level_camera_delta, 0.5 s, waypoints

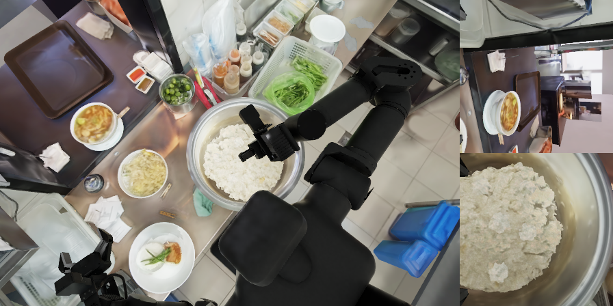R 88 807 232, -16 96 22, 81 0 58, 107. L -442 751 -63, -57 24 78, 81 3 58, 107. Camera 1059, 0 97 25, 100 0 0

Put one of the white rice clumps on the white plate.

R495526497502500501484
